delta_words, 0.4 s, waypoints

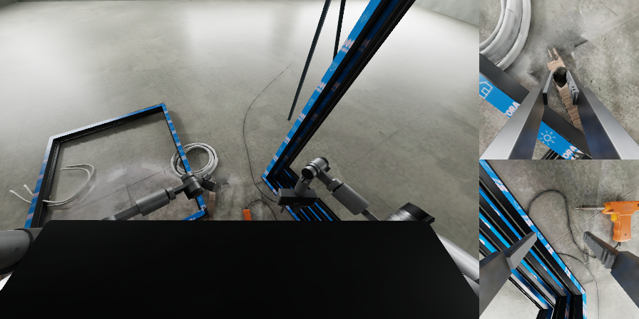R 254 790 223, 0 99 -17, -100 0 3, 67. L -171 853 392, 14 94 31, 92 -1 -40, 20. Base. Camera 946, 0 82 57, 100 0 0

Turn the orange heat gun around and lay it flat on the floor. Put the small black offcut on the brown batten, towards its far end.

R open 1 L down 6 close 11 B500500500
